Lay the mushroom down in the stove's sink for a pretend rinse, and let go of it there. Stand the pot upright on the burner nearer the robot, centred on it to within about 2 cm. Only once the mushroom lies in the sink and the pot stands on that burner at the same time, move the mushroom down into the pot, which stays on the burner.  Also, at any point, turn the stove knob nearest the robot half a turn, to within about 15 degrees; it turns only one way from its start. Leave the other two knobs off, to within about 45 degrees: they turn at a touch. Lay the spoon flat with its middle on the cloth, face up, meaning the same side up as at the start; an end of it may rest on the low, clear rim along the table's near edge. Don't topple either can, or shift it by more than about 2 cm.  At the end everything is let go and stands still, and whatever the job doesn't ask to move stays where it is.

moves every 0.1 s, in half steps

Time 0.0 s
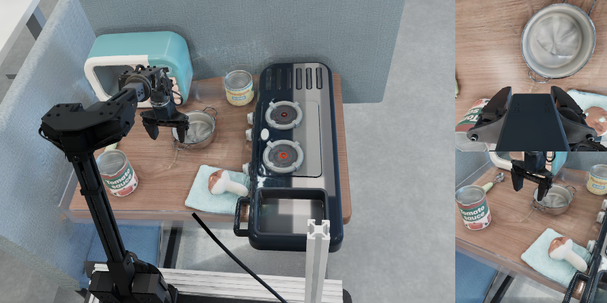C552 R448670395494600497402494518051

R519496488503488499487
R539496474507474498486
R542494466507470498492
R547490470510472497500
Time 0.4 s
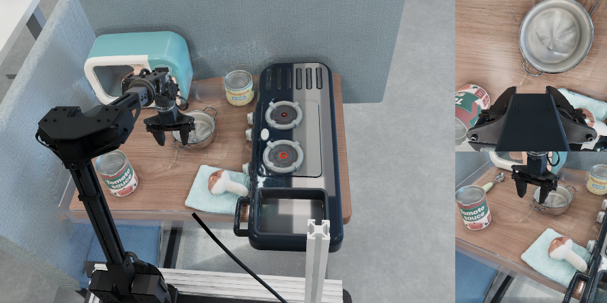C552 R452669391494600499400494498038

R547490470510470497500
R545490469510470497500
R546492468510472497500
R543494469510472497500
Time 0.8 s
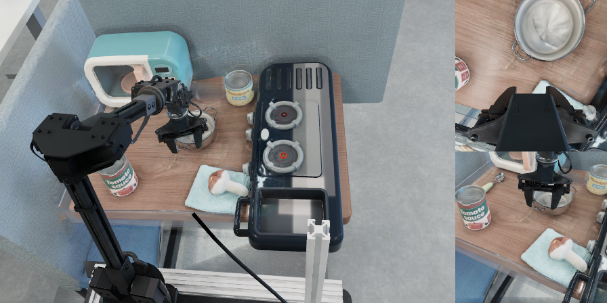C552 R459667385495600503404496473038

R543498469510472497500
R544498467510470497500
R542500466509472499500
R542502466511472500500
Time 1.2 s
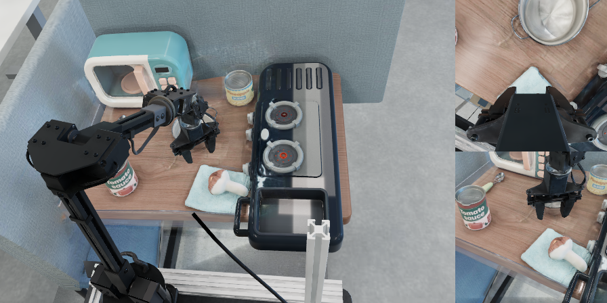C552 R466667380495600508414500449038

R544506467509472499500
R544506467510474497500
R542508466510474497500
R542510466509472499500
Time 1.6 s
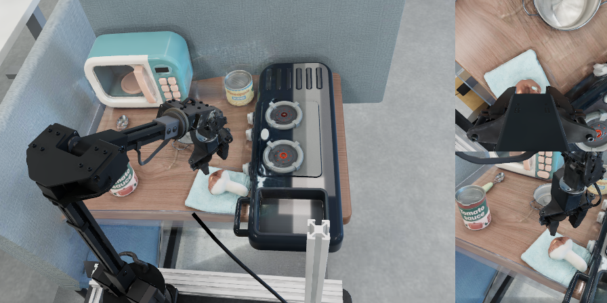C552 R473668374493599513430504429038

R539512467509476499500
R535510472507482498500
R528508476504486499500
R518504485504494499500
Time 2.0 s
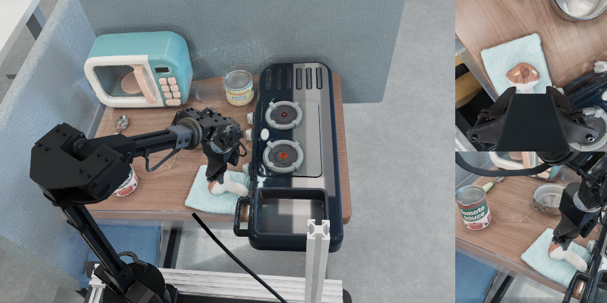C552 R478669370491598516442508419038

R516506486503496499500
R516506486503492499500
R517506487504494499500
R516506486504494499500
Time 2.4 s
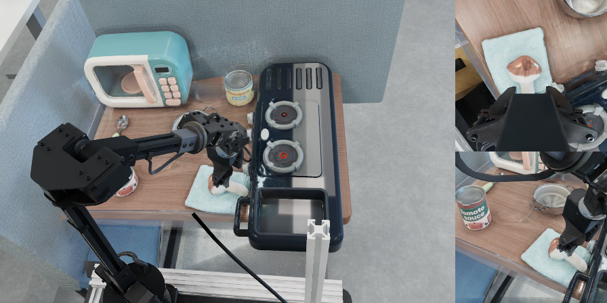C552 R481669368491598517448510415038

R516508485503494499500
R516508486502494501500
R512506490
R506504494
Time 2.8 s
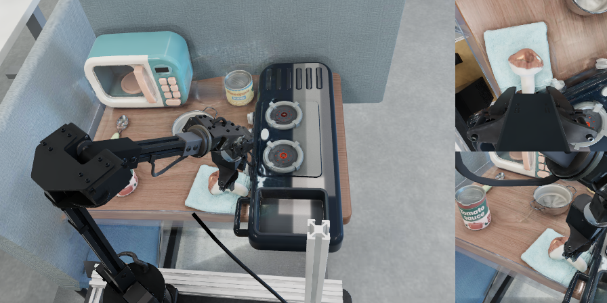C552 R482670367490598519452512413038

R504504495
R503504497
R503504497
R503502497
R503502497
R503504497
R503504497
R501504496
R503502497
R503502497
R503504497
R501524496
R501540498
R499540496
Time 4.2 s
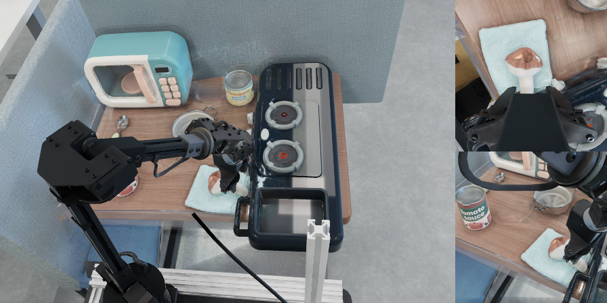C552 R483673367491598520452513413038

R499536496
R499532496
R499530496
R498526495
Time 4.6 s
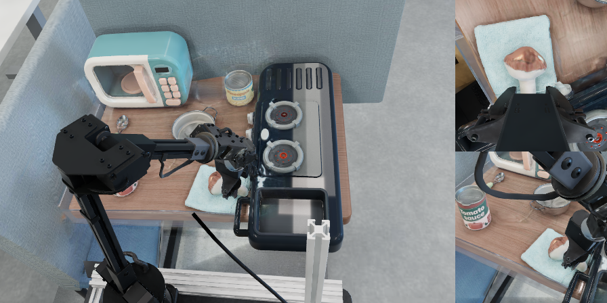C552 R483677367491598520452513413038

R499518496
R499518496
R499520496
R499522496
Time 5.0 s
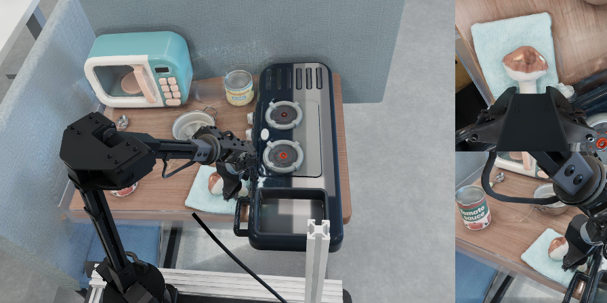C552 R483679368491598520452513413038

R499522496
R499514496500500500471
R499510496500500500471
R498508495499502502483
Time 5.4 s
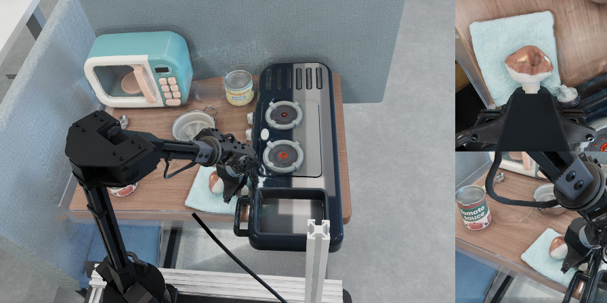C552 R483681368491598520452513413014

R499506496499502502495
R499506496498502499495
R499506496498502499495
R499506496
R501506496
R501506496
R501506496
R501506496
R501506496
R501506496
R501506496500500500504
R501504496
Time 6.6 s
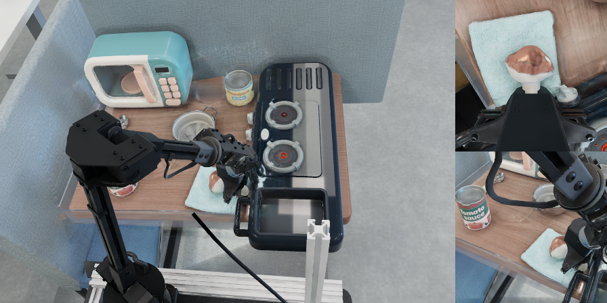C552 R483682368491598520452513413014

R499504496
R499504497
R499504497
hold
R499504497
R499504497
hold
R504462495499516502500
R507422492499530502500
R514420490501534498500
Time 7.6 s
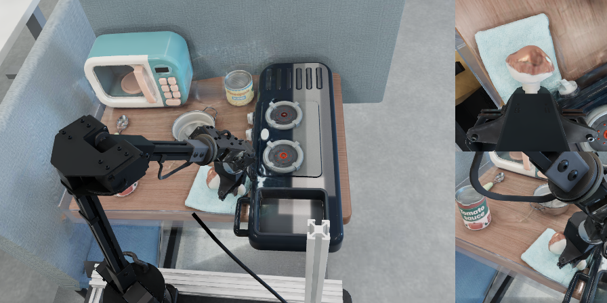C552 R482676366491598519440510420014

R521434488504536495500
R517462487501538496500
R515474488501538498500
R512480491501538498500
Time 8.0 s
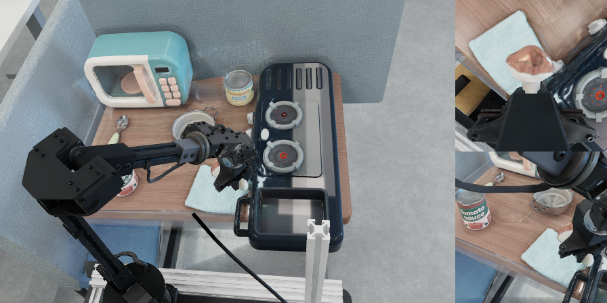C552 R485669364497598521421511439014

R512482490501540498500
R512484490501538498500
R515484488501538498500
R517484489501538498500
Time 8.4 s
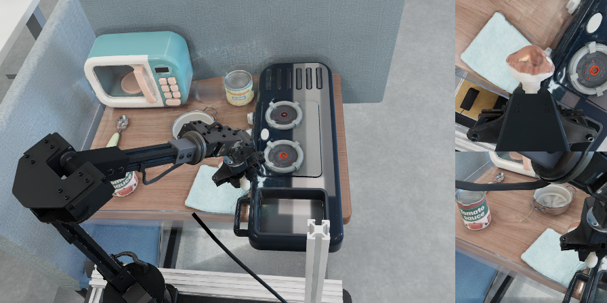C552 R487667363502598521409510460014

R517482487501538498500
R517484489501538498500
R515486488501540498500
R516486486501540498500
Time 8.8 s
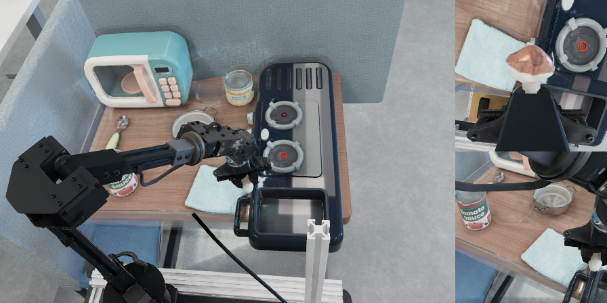C552 R489665361508598518401509491014

R516486486501538498500
R516488486499538496500
R515490488499538497500
R515490488501538498500
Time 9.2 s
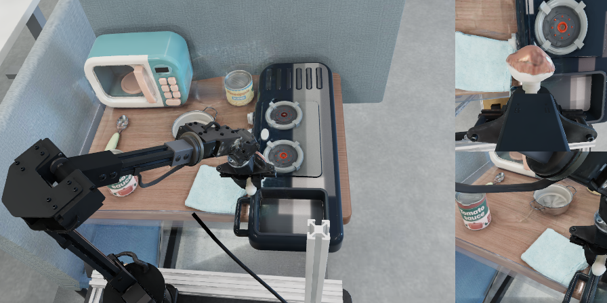C552 R492664358513598515402510519014

R515490488501538498500
R515492488503538499500
R514492490503538499500
R512492490502538501500
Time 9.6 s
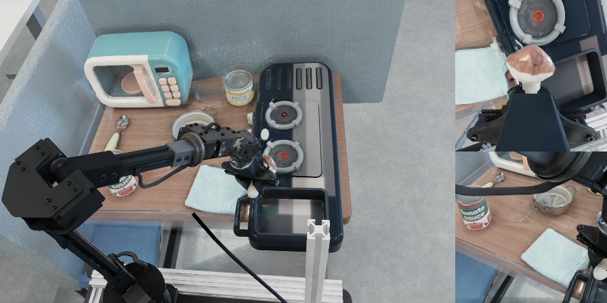C552 R493664356516598512411509545014

R512494490502538501500
R515496488502540501500
R513496488504540501500
R514496490504538501500
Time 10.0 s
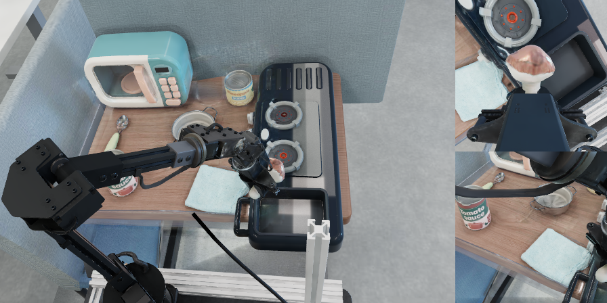C552 R495664355518598510427506568014

R513496488502538501500
R512498490502538501500
R512500490501538503500
R513502488501540503500
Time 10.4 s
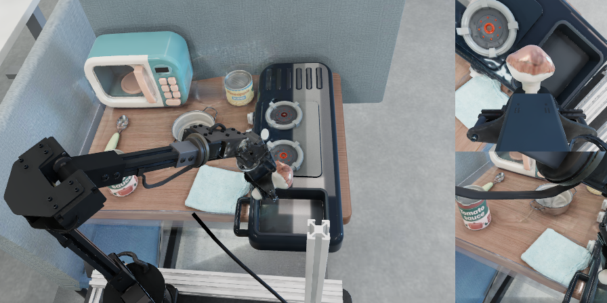C552 R497664354519598508449503586014

R511502487501540503500
R510504489501538503500
R512504491501538503500
R512504490501540503500
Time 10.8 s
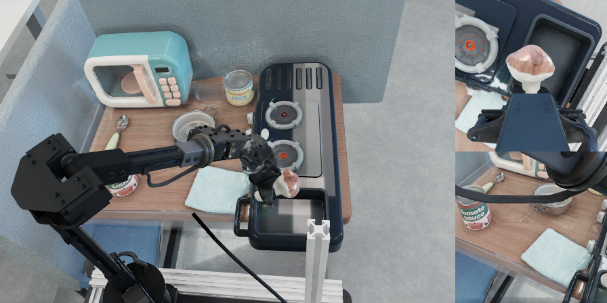C552 R498665353519598505471501596014

R510504489501538503500
R510504489501538503500
R510504489499540502500
R514522486499530502500
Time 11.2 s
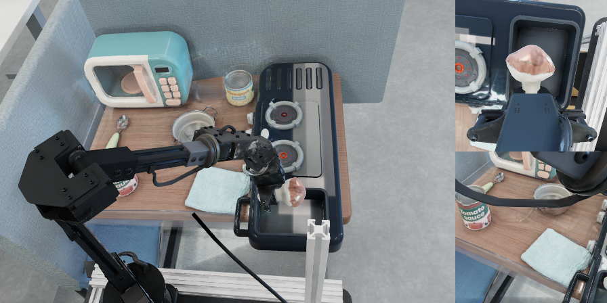C552 R499667351517598501501499600014

R518538481499520502500
R514528484497512501500
R509526486497508501500
R508528490
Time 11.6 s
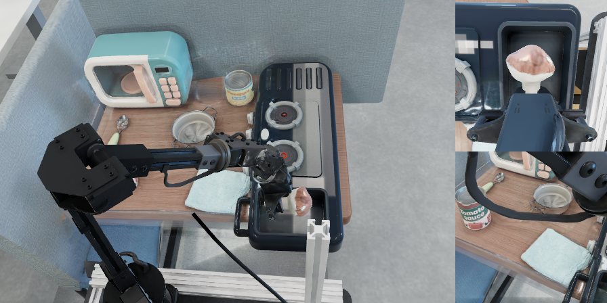C552 R502671350517599500508498600014

R509530488500506500500
R507526488
R505516491
R503512492
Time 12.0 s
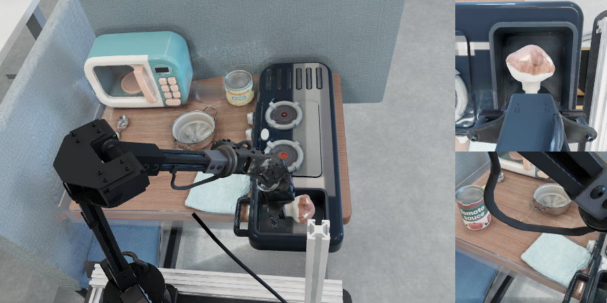C552 R503676349517598500510498599014

R503512492
R505514491
R505514491
R505516491
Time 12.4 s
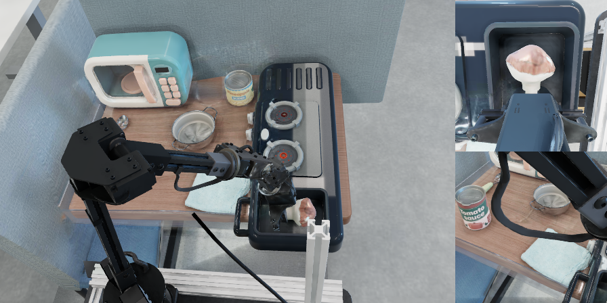C552 R504679349518598500511498599014

R503512492
R503506492
R502502494
R502502494
R502502494
R502502494
R500502494
R502502494
R502502494
R502502494
R500502494
R502502494
R504500495
R502502494
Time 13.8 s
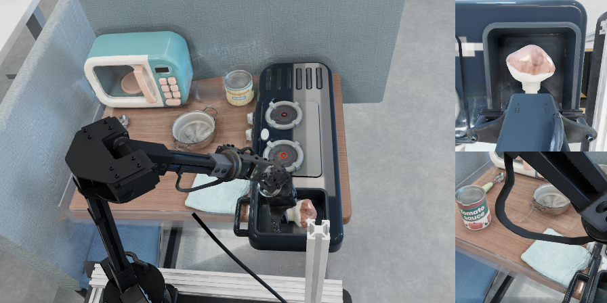C552 R504679349518598501510498599014

R500502494497502501527
R502502494498502499527
R502500494498502499517
R502500494
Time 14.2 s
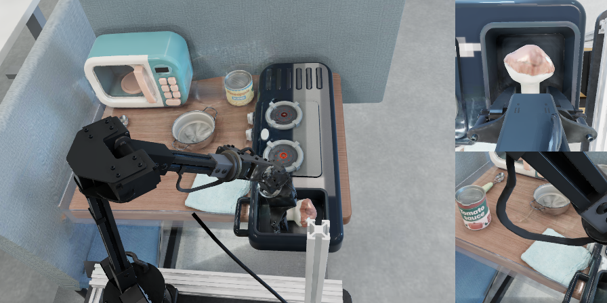C552 R504680348518598500511498599039

R502500494
R501500496
R503498497
R501464496
R501428498
R482418526493498502500
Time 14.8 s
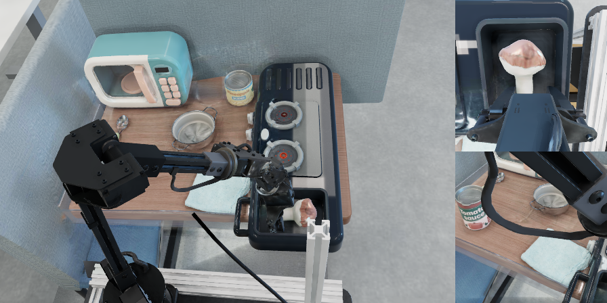C552 R502674346514599496513503599039

R465424551487496502500
R454454568483494500500
R449478571482492502500
R450490563482492504500
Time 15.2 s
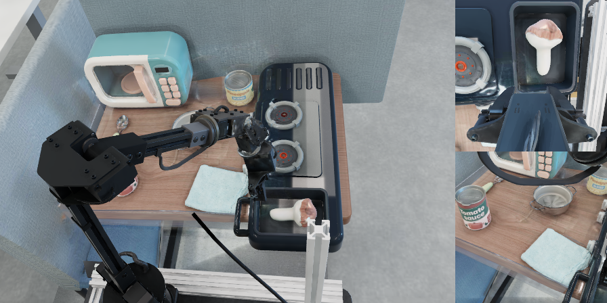C552 R494666357512598486513512598039

R451502559477494505500
R449510558475496506500
R460512547479496505500
R458516546479496505500
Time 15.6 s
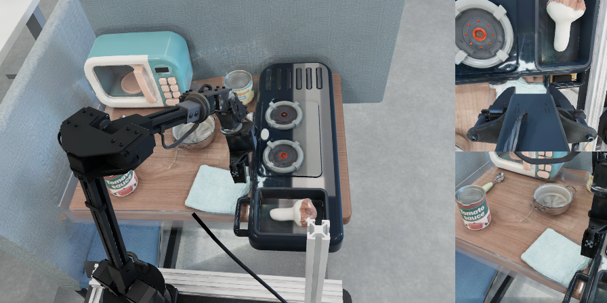C552 R486667367509596472511527596039

R457518548476498506500
R464518542479496505500
R473524535479498505500
R479524529479500505500
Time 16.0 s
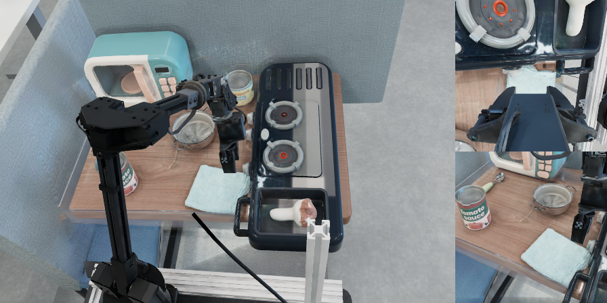C552 R481671374506591458510541591039

R484524526481500506500
R486514516488500504500
R497512508490502503500
R506512502490502503500
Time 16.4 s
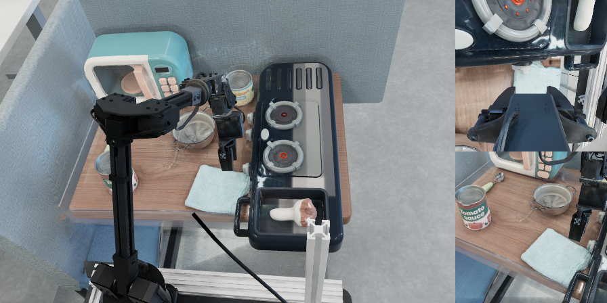C552 R480674377504587451509549587039

R506514502490502503500
R507512498490504503500
R509510499490504503500
R511508500490504503500
